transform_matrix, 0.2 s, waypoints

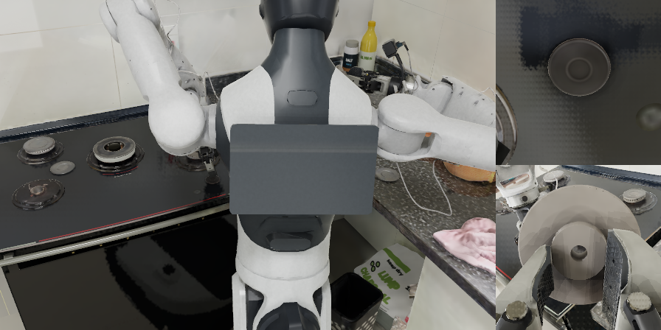R 312 -199 314, 42 91 7, 90 -40 -19, 28. L 323 182 29, 0 -28 -96, -100 0 0, 91. Camera -937 144 856, 83 -4 -55, -5 -100 0
right matrix: 0.145 0.897 0.417 0.312 -0.142 -0.398 0.906 -0.199 0.979 -0.190 0.069 0.314; gripper: 0.028
left matrix: -0.001 -1.000 -0.002 0.323 -0.961 0.002 -0.275 0.182 0.275 0.002 -0.961 0.029; gripper: 0.091

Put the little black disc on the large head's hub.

right matrix: 0.145 0.897 0.417 0.312 -0.142 -0.398 0.906 -0.199 0.979 -0.191 0.069 0.314; gripper: 0.000
left matrix: -0.003 -1.000 0.006 0.323 -0.962 0.002 -0.274 0.190 0.274 -0.007 -0.962 0.022; gripper: 0.054
